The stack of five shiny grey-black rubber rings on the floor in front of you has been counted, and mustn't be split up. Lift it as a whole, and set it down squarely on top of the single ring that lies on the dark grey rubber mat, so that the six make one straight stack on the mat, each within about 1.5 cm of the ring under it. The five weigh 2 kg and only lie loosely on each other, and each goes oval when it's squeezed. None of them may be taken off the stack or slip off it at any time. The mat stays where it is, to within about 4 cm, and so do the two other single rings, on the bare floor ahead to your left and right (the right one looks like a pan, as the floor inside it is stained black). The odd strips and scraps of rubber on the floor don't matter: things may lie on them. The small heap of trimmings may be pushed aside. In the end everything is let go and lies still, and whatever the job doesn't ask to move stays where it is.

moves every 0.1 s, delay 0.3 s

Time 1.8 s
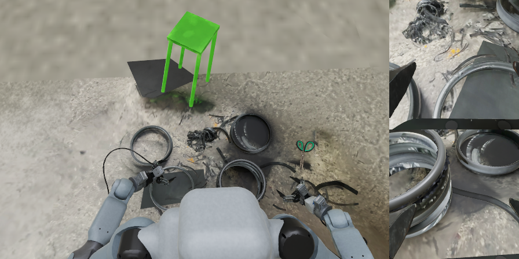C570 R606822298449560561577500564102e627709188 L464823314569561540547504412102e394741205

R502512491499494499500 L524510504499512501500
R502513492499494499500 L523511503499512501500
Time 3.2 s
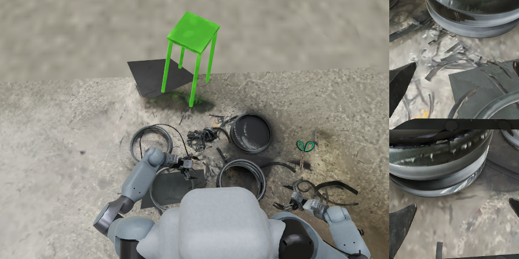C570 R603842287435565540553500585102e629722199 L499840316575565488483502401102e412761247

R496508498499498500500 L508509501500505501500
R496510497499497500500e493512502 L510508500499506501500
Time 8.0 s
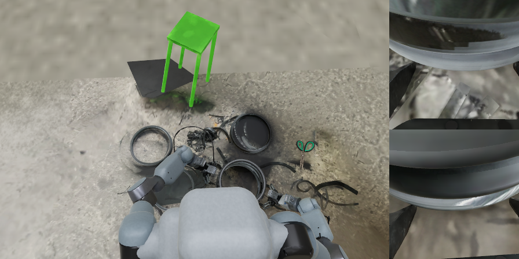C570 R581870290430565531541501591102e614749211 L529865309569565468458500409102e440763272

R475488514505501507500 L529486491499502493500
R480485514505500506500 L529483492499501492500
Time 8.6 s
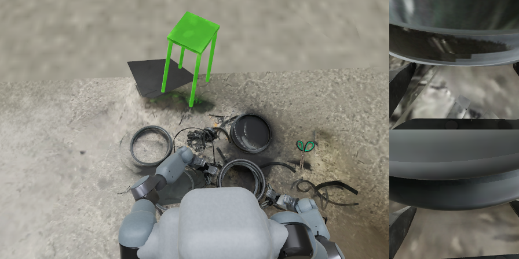C570 R577869291426559532541502591102e612750212 L532865308572561466458500409102e441763274

R485487514505501503500 L525484495500502494500
R486487514504501503500 L524485495500501494500
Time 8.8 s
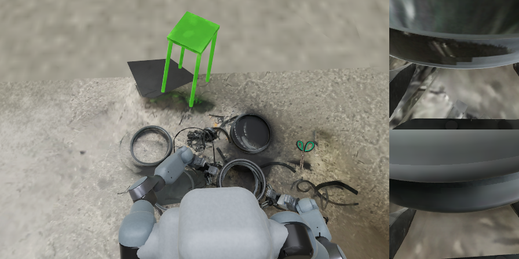C570 R576867291426559532541503591102e613749211 L532862307572560466458499409102e439763273

R486487515504500504500 L523485495500501494500
R486487515504500504500 L523485495500501494500
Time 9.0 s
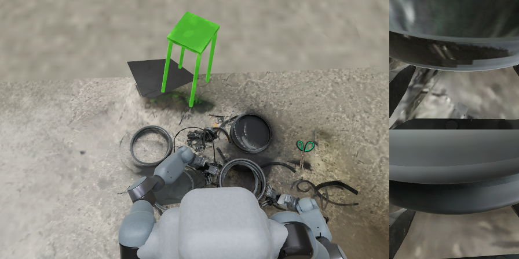C570 R576866291426559532541502591102e613749211 L532861307572560466458500409102e439763273

R486488515504500504500 L523485496500501494500
R486488515504501504500 L523485496500501494500
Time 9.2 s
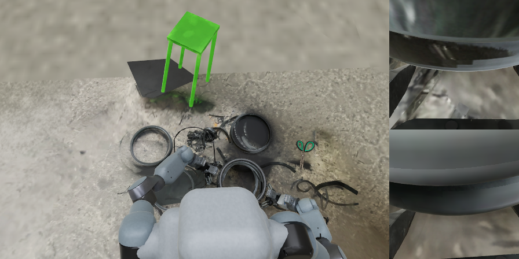C570 R576866291426559532541502591102e613749210 L532861307572560466458500409102e439763273

R486488515504501504500 L523485495500501494500
R486488515504501503500 L523485495501501494500
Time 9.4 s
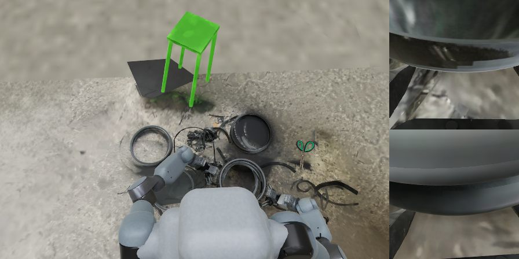C570 R576866291426559532541503591102e613749210 L532861307573560466458499409102e439763273

R487489514504500503500 L523485495501501494500
R486488514505500504500 L523485495500502495500
R486488514505500504500 L523486495500502495500
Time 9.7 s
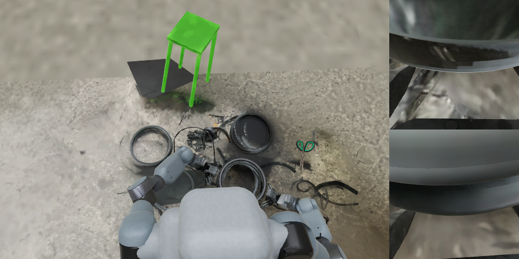C570 R576866291426559532541503591102e613749211 L532861307573560466458500409102e439763273

R487489515504501503500 L523486495500502495500
R486489515504501503500 L523486495500501495500
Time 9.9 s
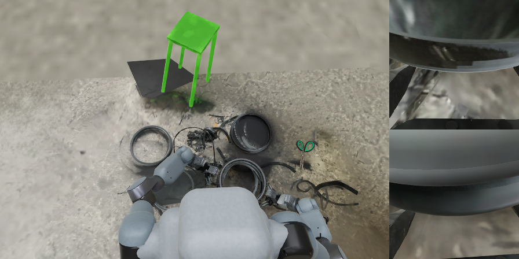C570 R576866291426559532541502591102e613749210 L533861307573560467458500409102e439763273

R486488515504500504500 L523486495500501495500
R486488514504500504500 L522486495500501494500
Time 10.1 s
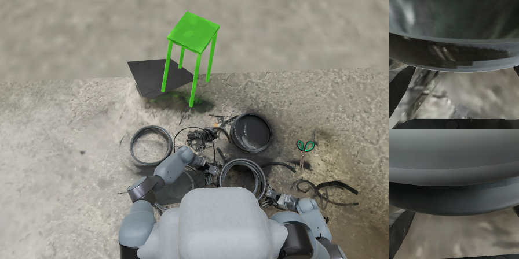C570 R576866291425558532541502591102e613749210 L533861307573560466458500409102e439763273

R486488515504500504500 L522486495500502494500
R486488514504501503500 L522486495500502494500
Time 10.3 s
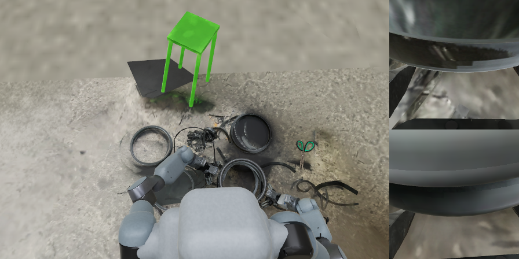C570 R576866291426559532541502591102e613749210 L533861307573560466458500409102e439763273

R486489514504501503500 L523486496501501495500
R486488514504500503500 L523485496501501495500
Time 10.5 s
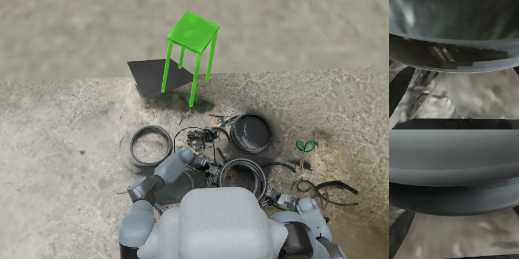C570 R576866291425558532541502591102e613749211 L533861307573560466458500409102e439763273

R486488514504500504500 L523485495500502495500
R486488514504500504500 L522486495500502494500
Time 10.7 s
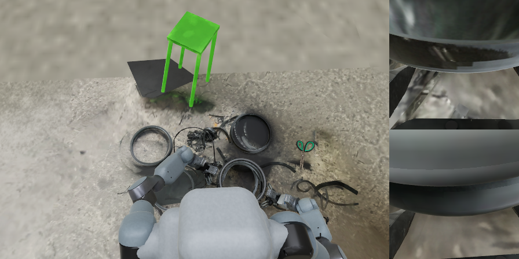C570 R576866291426559532541502591102e613749211 L533861307573559466458500409102e439763273

R486488515504500504500 L523486496500501494500
R487489515504501503500 L523486496500501495500
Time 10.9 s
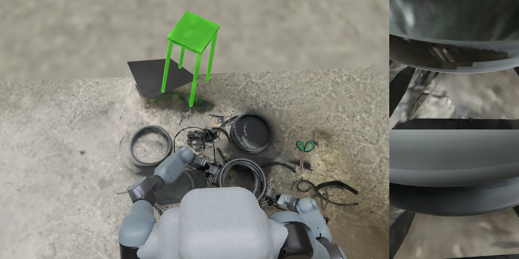C570 R576866291426559532541502591102e613749210 L533861307573560466458500409102e439763273

R487489515504501503500 L523485495500501495500
R487489514504501503500 L523485495500502495500
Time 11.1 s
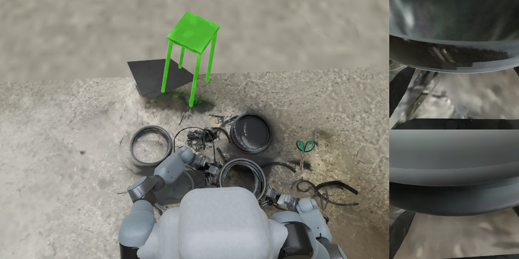C570 R576866291425558532541503591102e614749210 L533861307573560466458500409102e439763273

R486488514504500504500 L523485495501502494500
R486488514504500504500 L523486495501502494500
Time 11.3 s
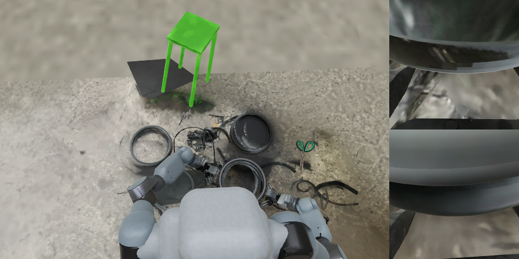C570 R576866291426559532541503591102e613749211 L533861307573560466458500409102e439763273

R486488514504500503500 L523486495500501494500
R486489514504500503500 L522486495500501495500
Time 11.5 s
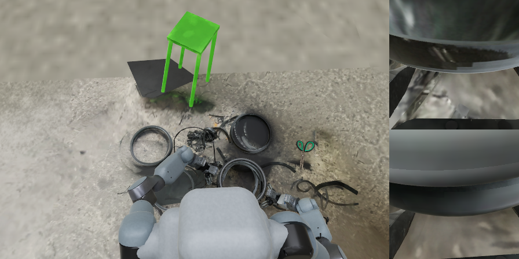C570 R576866291426559532541503591102e614749211 L533861307573560466458499409102e439763273

R486489514504500503500 L522486495500501495500
R486488514504500504500 L523486495500502495500
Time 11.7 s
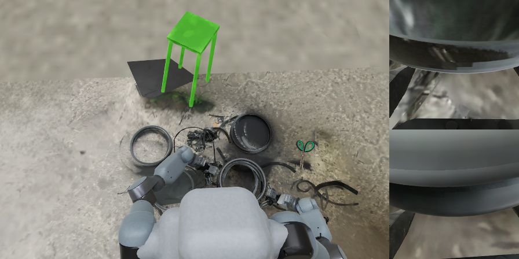C570 R576866291426559532541503591102e613749211 L533861307573560466458500409102e439763273

R486488514504500504500 L522486495500502494500
R487488514505501504500 L523486495501502494500
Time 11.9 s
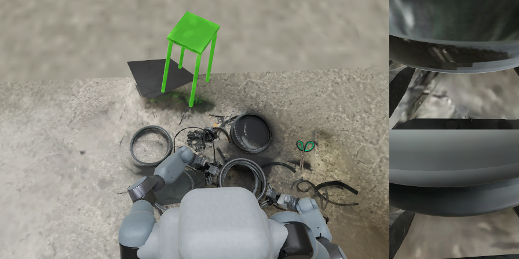C570 R576866291426559532541503591102e613749211 L533861307573560466458500409102e439763273

R487489514505501503500 L523485495501501495500
R487489514504501503500 L523485495500501495500
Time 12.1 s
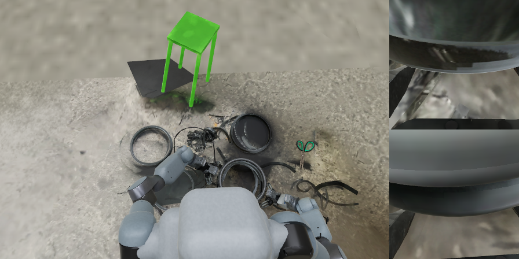C570 R576866291425559532541503591102e614749211 L533861307573560466458499409102e439763273

R486489513504500503500 L522486494500502494500
R485488514504500504500 L521487494500502494500
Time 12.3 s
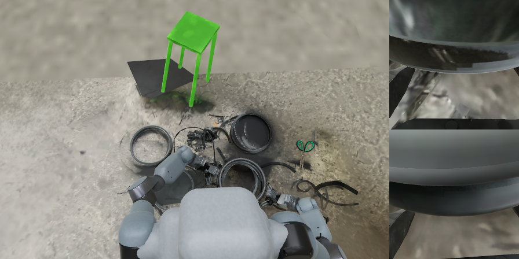C570 R576865292425558532541502591102e613749211 L533861308573560466458500409102e439763273

R485488514504500504500 L522486495500502495500
R486488514504500504500 L522485496500501495500
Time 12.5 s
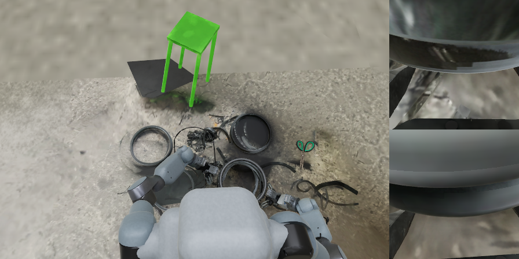C570 R576866291426559532541502591102e614749210 L533861307573560466458500409102e439763273

R486489514504500504500 L522485496500501495500
R486489514504501503500 L522485495500501495500
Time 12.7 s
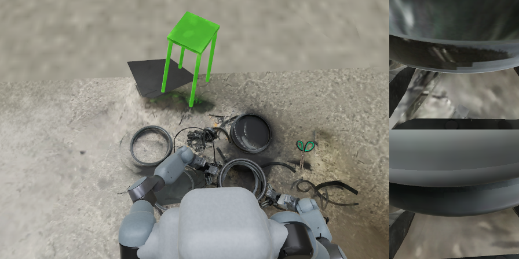C570 R576866291426559532541502591102e614749210 L533861307573559466458500409102e439763273

R486489514504501503500 L522486495500502495500
R486488514504500504500 L522486495500502494500
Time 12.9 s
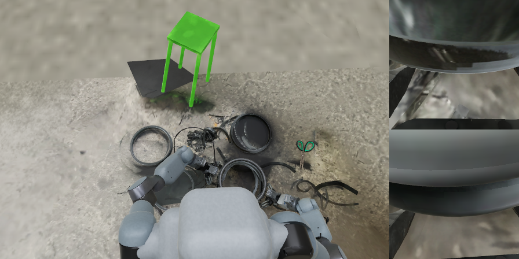C570 R576866291425558532541502591102e613749211 L533861307573560466458500409102e439763273

R486488514504500504500 L522486495500501494500
R486488515504500503500 L522486495501501495500
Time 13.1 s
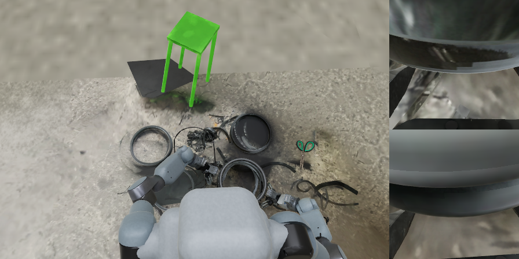C570 R576866291426559532541502591102e613749211 L533861307573560466458500409102e439763273

R486489514504501503500 L522486495501501495500
R486489514504500503500 L522486495500502495500
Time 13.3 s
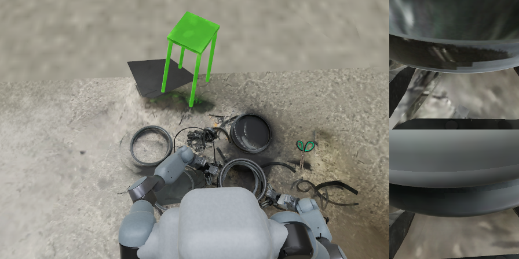C570 R576866291425558532541502591102e614749211 L533861307573559466458500409102e439763273

R486488514504500504500 L522486495500502495500
R486488514504500504500 L522486495500502494500
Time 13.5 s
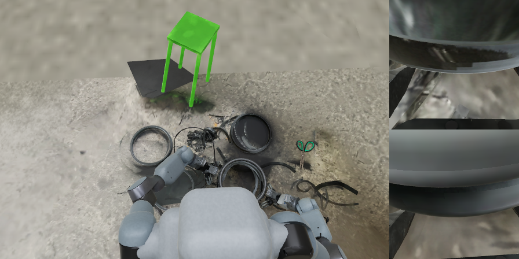C570 R576866291426559532541502591102e613749211 L533861307573560466458500409102e439763273

R486488514504501504500 L523486495500501494500
R486489514504501503500 L523486496500501495500
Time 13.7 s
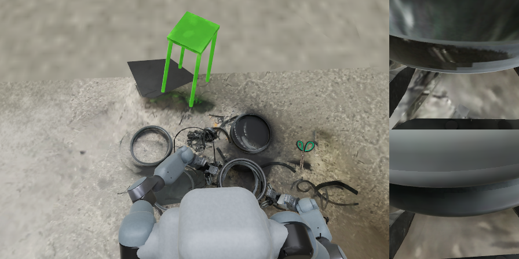C570 R576866291426559532541502591102e614749211 L533861307573560466458500409102e439763273

R487489514504501503500 L523485496500501495500
R486489514504500503500 L523485495500502495500
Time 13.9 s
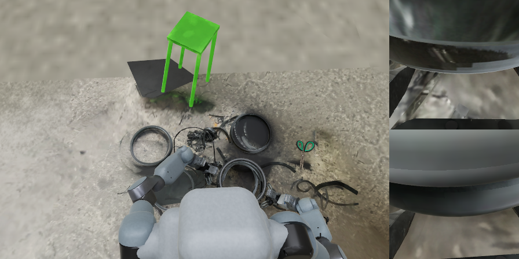C570 R576866291425558532541502591102e613749211 L533861307573560466458500409102e439763273

R486488514504500504500 L522485495501502494500
R486488514504500504500 L522486495501502494500
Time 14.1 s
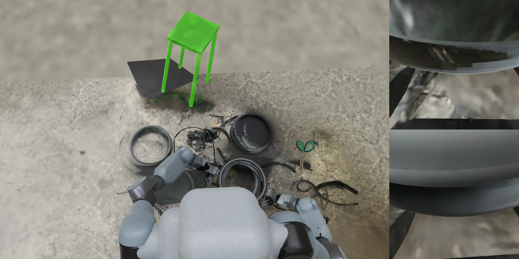C570 R576866291426559532541502591102e614749211 L533861307573560466458500409102e439763273

R486488514504500504500 L523486495500502494500
R486489514504500503500 L523486495500501495500
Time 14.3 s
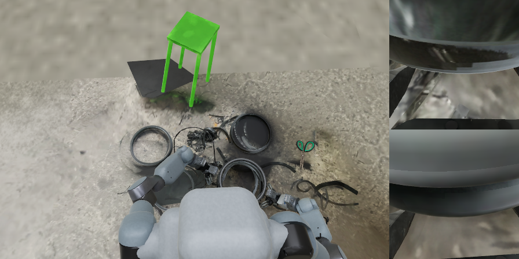C570 R576866291426559532541502591102e614749210 L533861307573560466458499409102e439763273

R487489514504501503500 L523485496500501495500
R487489514504501503500 L523485496501502495500
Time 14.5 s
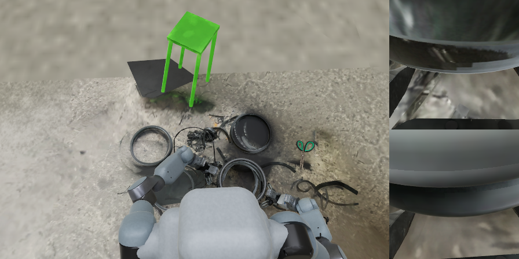C570 R576866291425558532541502591102e613749211 L533861307573559466458500409102e439763273

R486488514504500504500 L522485495501502494500
R486488514504500504500 L522485495500502494500
